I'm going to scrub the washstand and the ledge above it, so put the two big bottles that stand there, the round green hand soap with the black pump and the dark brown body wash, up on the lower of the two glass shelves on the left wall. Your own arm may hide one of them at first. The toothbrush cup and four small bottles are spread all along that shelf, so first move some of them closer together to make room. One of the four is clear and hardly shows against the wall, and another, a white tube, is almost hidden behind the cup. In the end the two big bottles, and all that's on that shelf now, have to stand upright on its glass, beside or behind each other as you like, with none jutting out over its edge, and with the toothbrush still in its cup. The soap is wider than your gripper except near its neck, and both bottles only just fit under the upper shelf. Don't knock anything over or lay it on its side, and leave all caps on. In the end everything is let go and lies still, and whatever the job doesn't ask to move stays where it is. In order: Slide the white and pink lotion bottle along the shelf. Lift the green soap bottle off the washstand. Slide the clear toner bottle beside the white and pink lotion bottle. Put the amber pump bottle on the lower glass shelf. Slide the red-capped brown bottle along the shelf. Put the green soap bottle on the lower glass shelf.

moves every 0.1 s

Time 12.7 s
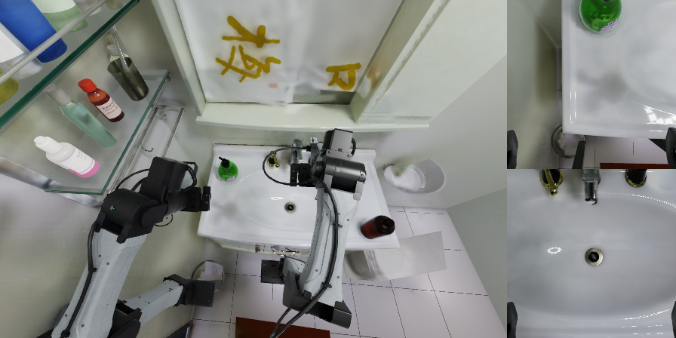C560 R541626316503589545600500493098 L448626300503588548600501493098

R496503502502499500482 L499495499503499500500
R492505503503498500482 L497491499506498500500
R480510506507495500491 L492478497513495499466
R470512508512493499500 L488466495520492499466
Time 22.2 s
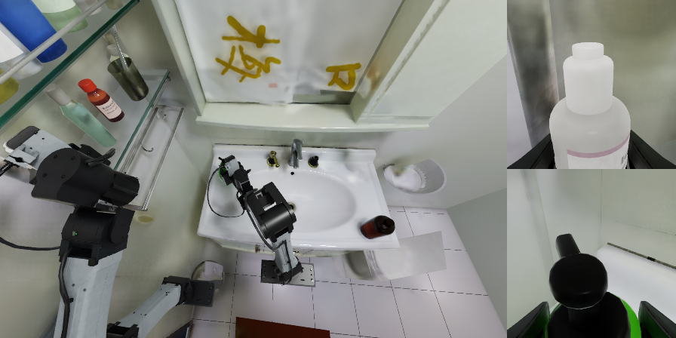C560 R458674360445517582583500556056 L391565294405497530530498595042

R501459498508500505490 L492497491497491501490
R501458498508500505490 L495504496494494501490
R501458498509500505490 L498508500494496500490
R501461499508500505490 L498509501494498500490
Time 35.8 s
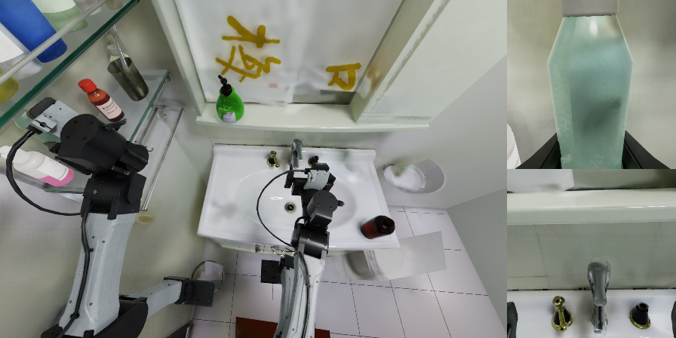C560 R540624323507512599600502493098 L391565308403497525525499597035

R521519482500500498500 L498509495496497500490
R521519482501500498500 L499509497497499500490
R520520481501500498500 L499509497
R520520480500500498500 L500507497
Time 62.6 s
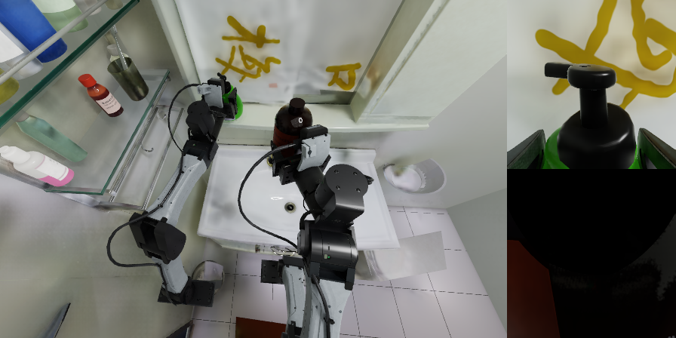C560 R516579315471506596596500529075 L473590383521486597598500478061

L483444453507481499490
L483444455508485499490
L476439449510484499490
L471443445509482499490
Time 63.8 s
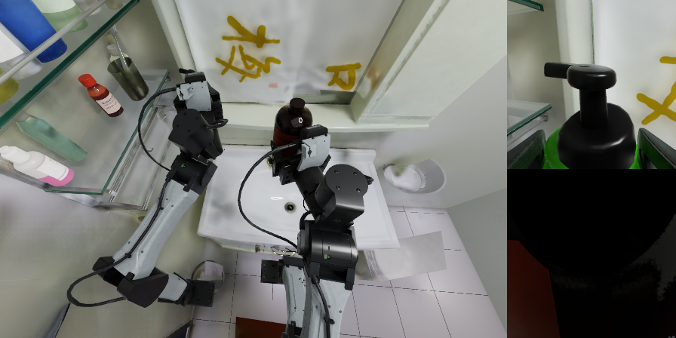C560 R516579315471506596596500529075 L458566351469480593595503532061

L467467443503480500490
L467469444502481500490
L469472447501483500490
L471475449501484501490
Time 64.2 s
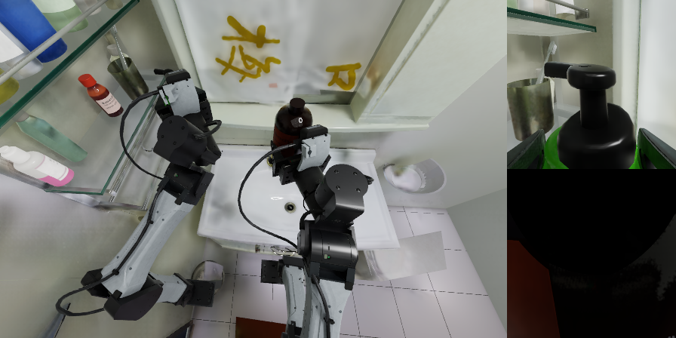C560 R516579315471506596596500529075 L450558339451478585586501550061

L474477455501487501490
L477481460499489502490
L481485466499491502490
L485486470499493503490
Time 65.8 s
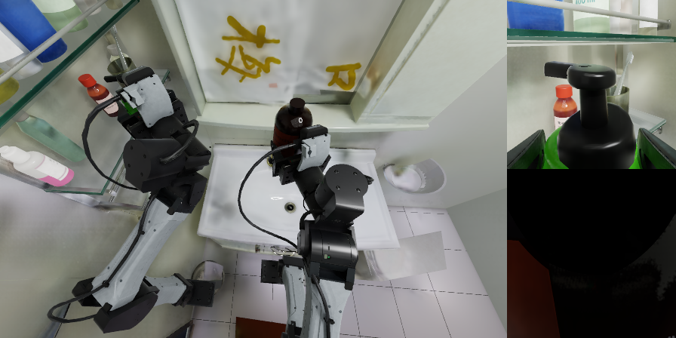C560 R516579315471506596596500529075 L437551323429481567568501573061

L498488492503503504490
L498488492503503504490
L499488493503503503490
L499491494502503503490
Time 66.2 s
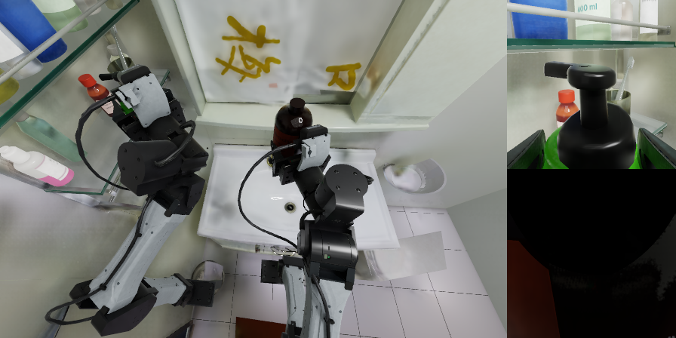C560 R516579315471506596596500529075 L436549322430479568569501572061

L500495497501502502490
hold
L503502503
L503504504
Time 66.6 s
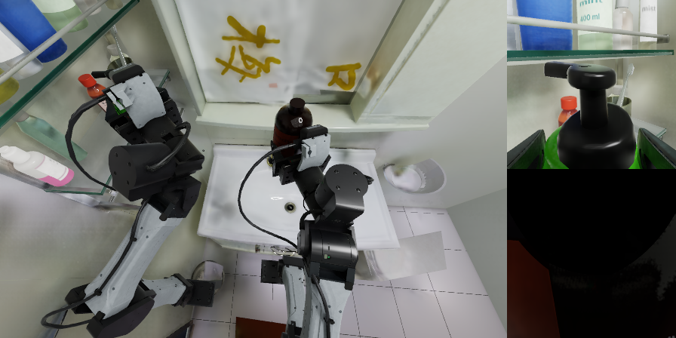C560 R516579315471506596596500529075 L436548321431477569570501571061

L502503503
L502503503
L502502502
L501502502
L501502502
L501502502
L501502502
L492503503500496500490
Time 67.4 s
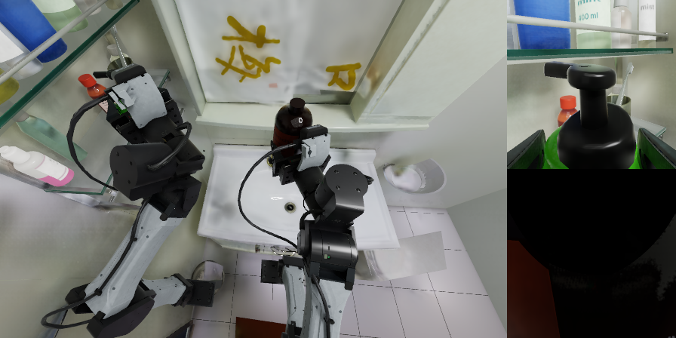C560 R516579315471506596596500529075 L436548321431477569570502571061

L482505503500492500490
L472506504499488500490
L468506505498485501490
L467505505498485500490
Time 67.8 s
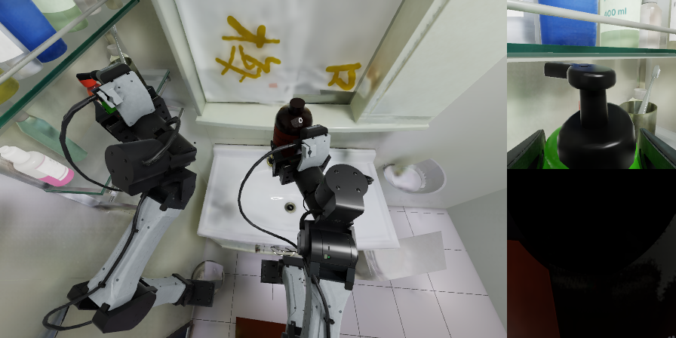C560 R516579315471506596596500529075 L427549322423476559561499579061

L467505505496485501490
L470503503497488500490
L471498499500490500490
L473495496502491499490
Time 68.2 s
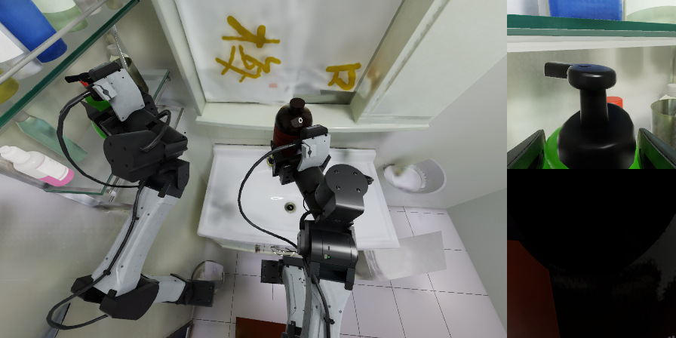C560 R516579315471506596596500529075 L417551324416477549550504587061

L473494496502491499490
L476494498502492499490
L478492496503492499490
L480492495503493499490
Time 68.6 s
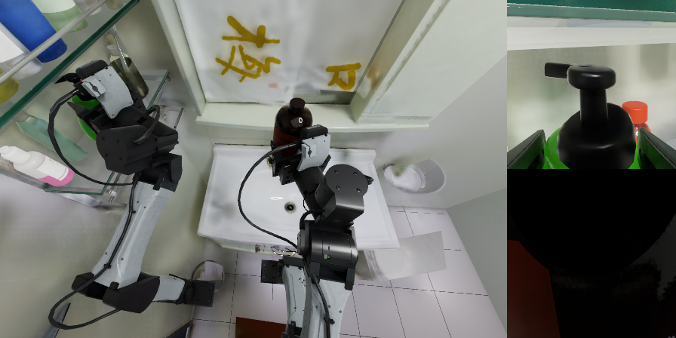C560 R516579315471506596596500529075 L410552325412477542542504590061

L483492496502494499490
L484493495502495499490
L486494495502495499490
L489494495503497498490
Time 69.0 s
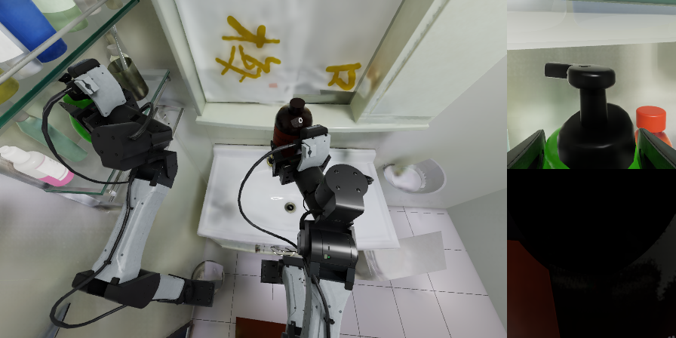C560 R516579315471506596596500529075 L406552325411477538538505592061

L492496495503498498490
L492499496503498498490
L493499495503498498490
L493502496503499499490
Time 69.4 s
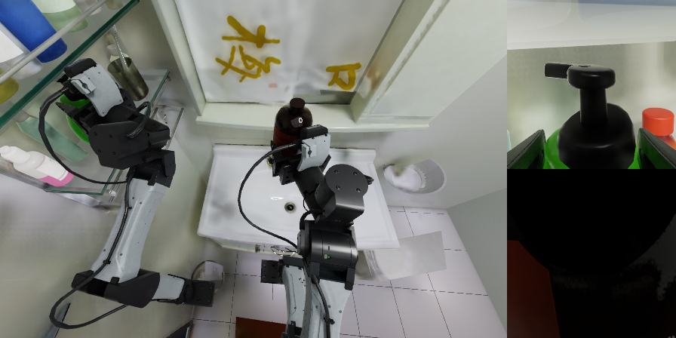C560 R516579315471506596596500529075 L404552325410477537537505593061

L494504497503499499490
L494504497503499499490
L495504497
L495504497
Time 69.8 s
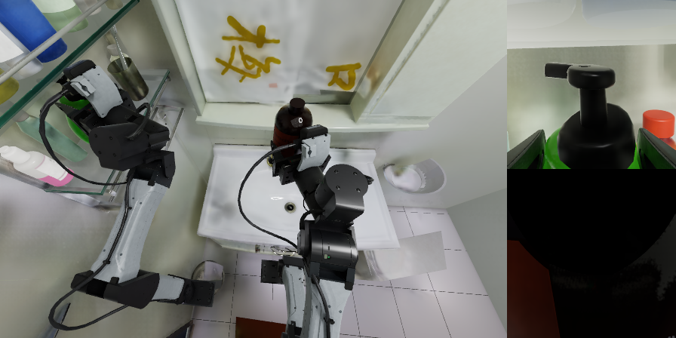C560 R516579315471506596596500529075 L404552325410476537538503593061

L496504497
L495504497
L495504497
L496504497
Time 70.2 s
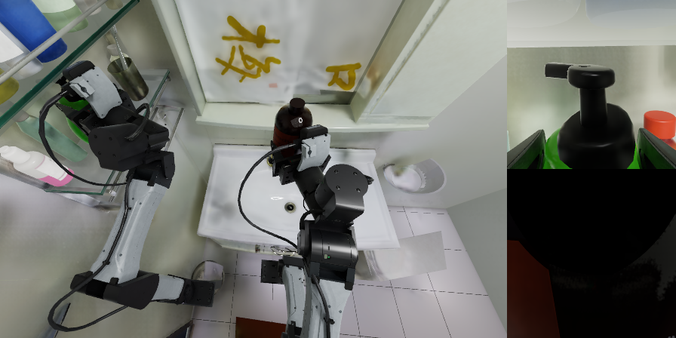C560 R516579315471506596596500529075 L404552324410475537538502593061

L497504498
L497504498
L498503498
L498503499
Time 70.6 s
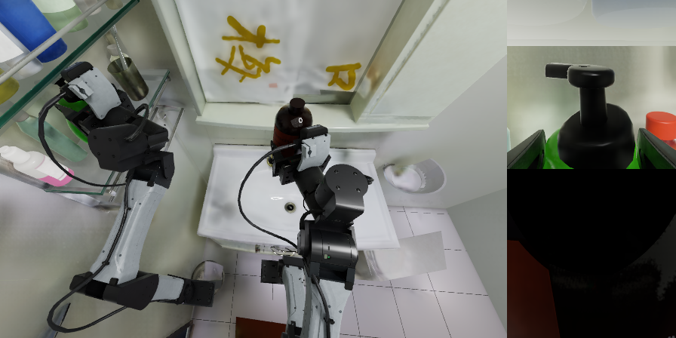C560 R516579315471506596596500529075 L403552324410475537538501593061

L498503499
L499503499
L499503499
L499503499
L499503499
L499503499
L499502499
L499502500
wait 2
L500502500498500499520
L500501500499500499520
L500501500500500499517
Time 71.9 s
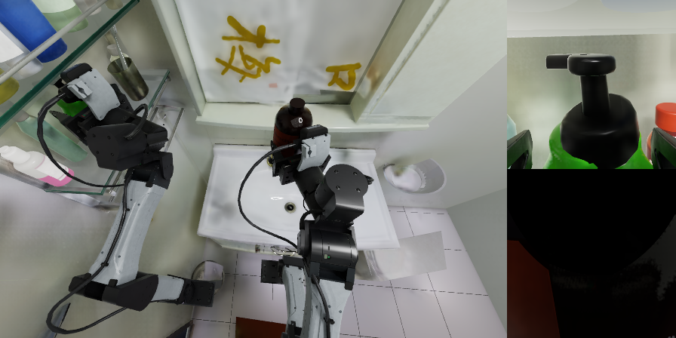C560 R516579315471506596596500529075 L402553323409479535535504594079

L503496502503502501500
L503496503503503502500
L503496503503503502500
L503496503502503502500
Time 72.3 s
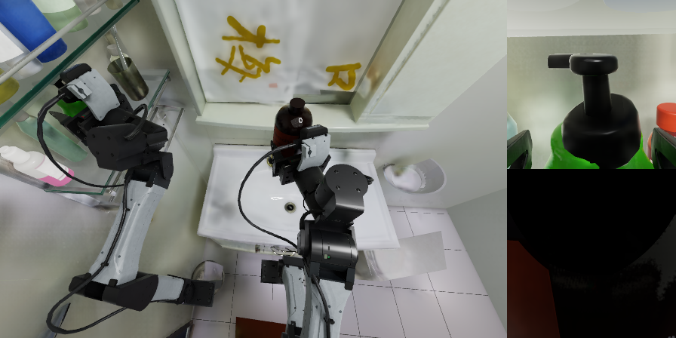C560 R516579315471506596596500529075 L402553323409479534535503594079

L503496503502502502500
L503497502502502501500
L502498502
L511499499501505500500
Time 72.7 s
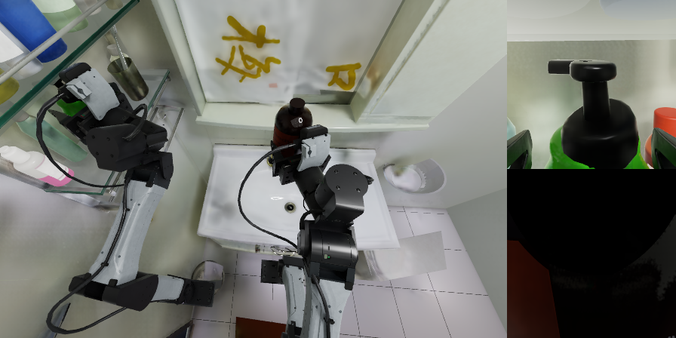C560 R516579315471506596596500529075 L403553323409477535536502593079

L520499495500508500500
L532498489501513500500
L538495483502516500500
L536494481502515499500
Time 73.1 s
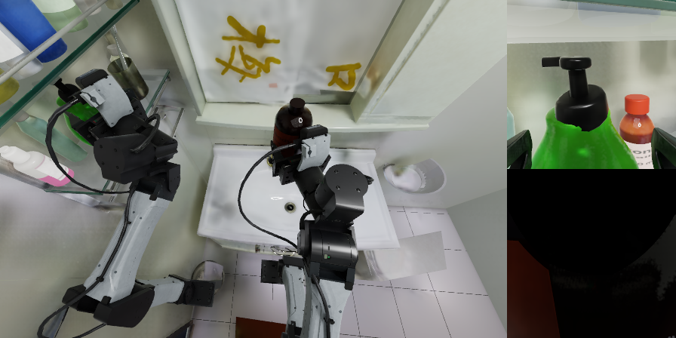C560 R516579315471506596596500529075 L413553321415477548549503587079

L532501486501514498500
L529510492500514498500
L527523499499514498500
L526530502500514497500
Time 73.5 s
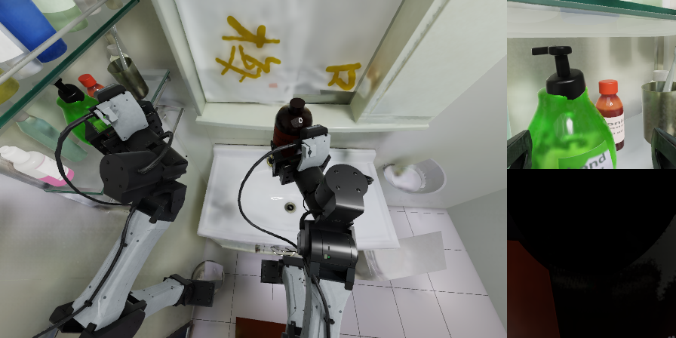C560 R516579315471506596596500529075 L422555318423478560560505580079

L524534503501513496500
L523535504502513495500
L521535504502513495500
L521536505501513495500
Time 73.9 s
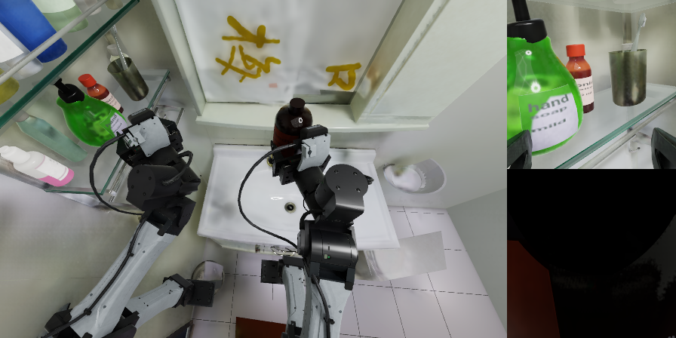C560 R516579315471506596596500529075 L430570320433482571572507569079

L520536504501513495500
L520535504502513494500
L520535504501513494500
L521536505500513495500
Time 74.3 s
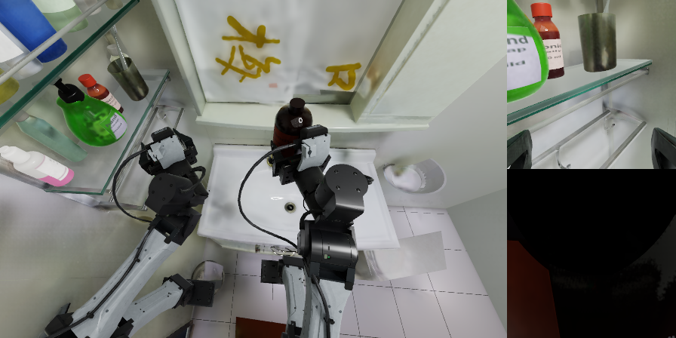C560 R516579315471506596596500529075 L436583322442485580580506559079

L520536504500513495500
L520537504499514495500
L521537504498514495500
L521535503498514494500
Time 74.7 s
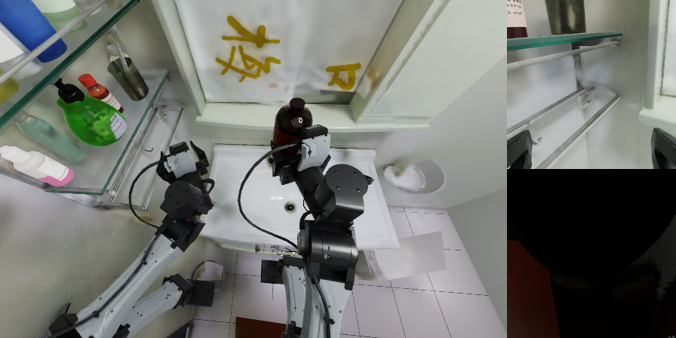C560 R516579315471506596596500529075 L442597324454490588588506547079

R488498498500496500490 L521535503498514494500
R475495495500493500490 L520536503498513495500
R464492492500491500490 L518533503498512495500
R463488491500492500490 L517530503498511496500
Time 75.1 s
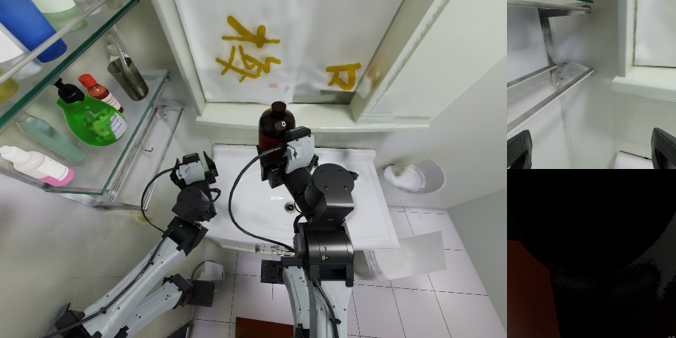C560 R506580314459508591591501541075 L447610326466496594594505535079

R467482491502494500490 L514523502499509496500
R469478491503496500490 L512519501499508496500
R469479491503496501490 L510515500499506497500
R469479491503497501490 L508513500499505497500
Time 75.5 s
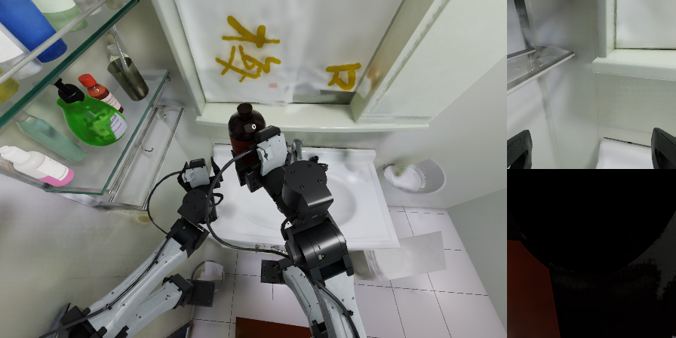C560 R491578310447509584585500553075 L451617326474499597596504526079

R470480492503497501490 L506511500499504498500
R470479493503497502490 L505511500500504498500
R471479493503498502490 L504510500500503498500
R470478492503498503490 L504510500499502499500
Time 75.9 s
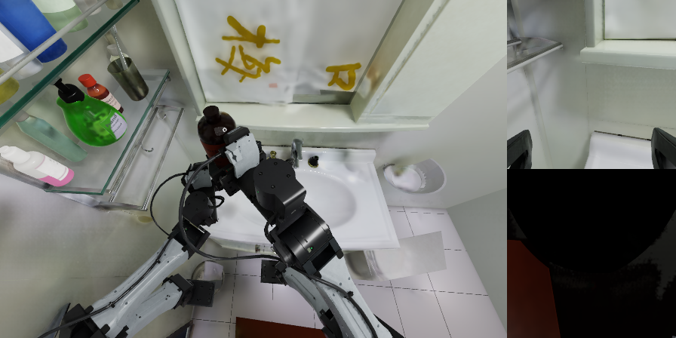C560 R477576307439510578579499562075 L453621327479501598598503521079

R469476491503498503490 L503510501499502499500
R471476491503498504490 L502510501
R471476491503498504490 L501508501
R470477490503498504490 L500505501
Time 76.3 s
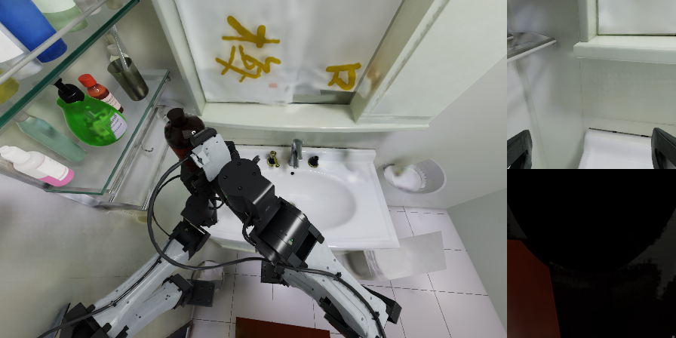C560 R463574304432510573573498568075 L454622327482502598598502518079

R470477489502498504490 L499505501
R469478489502498504490 L499504501
R469477489502498504490 L498504501
R470478490502498504490 L498502500
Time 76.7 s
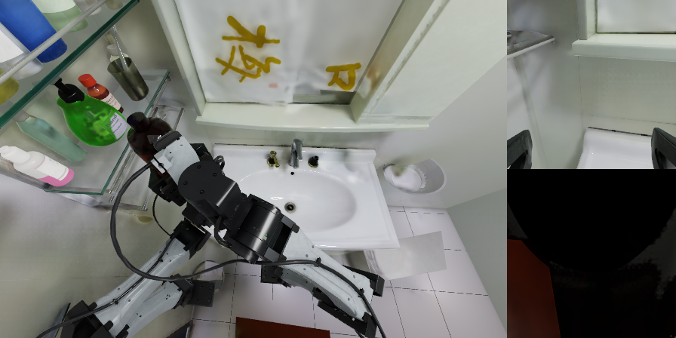C560 R449572299427511568568497573075 L454623327482502598598502518079

R473479491502499505490 L498501500
R477480492502499505490
R482480494502500505490
R485480495502500505490
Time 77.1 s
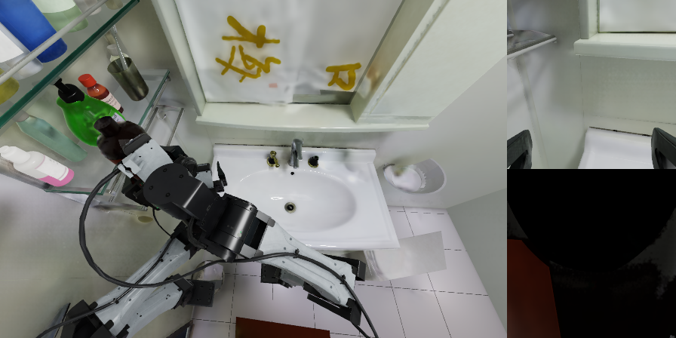C560 R439571297424511564564497576075 L454624327481502598598502519079

R488480496501500505490
R490481496501500505490
R492482497501500505490
R494483497501500504490
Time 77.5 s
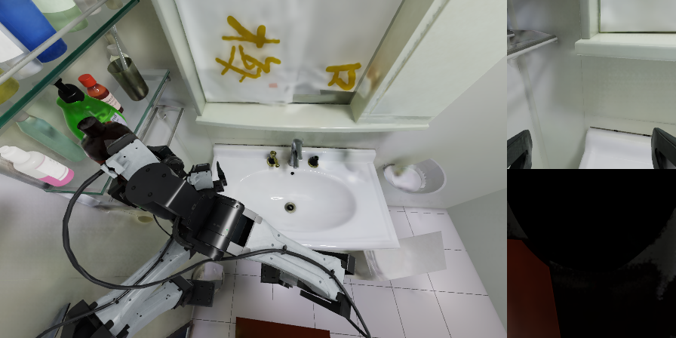C560 R434570296423511563563497578075 L454624327481502598598502519079

R494483497502501504490
R498482497502501505490
R499483497501501505490
R498483499501501505490
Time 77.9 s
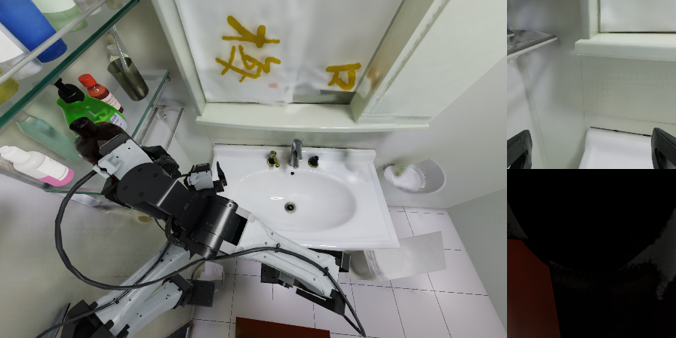C560 R431570296422510562562497578075 L454624327481502598598502519079

R497483498501500505490
R496484498501500504490
R498483497501500504490
R501483496502500504490
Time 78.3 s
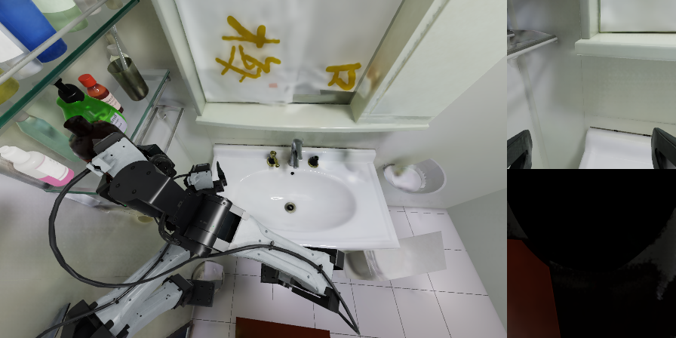C560 R429570297422510562562498578075 L454624327481502598598502519079

R504484496502500504490
R504484496501500504490
R504484496501500504490
R504484496501500504490
R504487497501501504490
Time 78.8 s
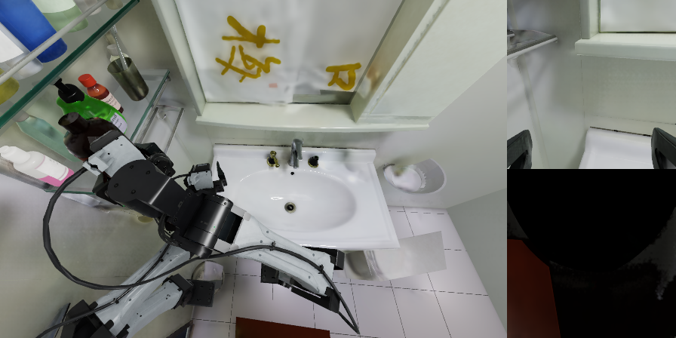C560 R429567296422508562562498579075 L454624327481502598598502519079

R503493499
R502497500
R502498501
R502498500
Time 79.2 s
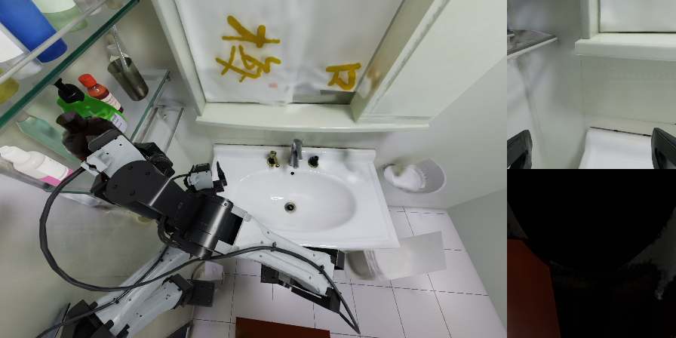C560 R429567296422507562563499578075 L454624327481502598598502519079

R501498500
hold
hold
R492500501500498500490
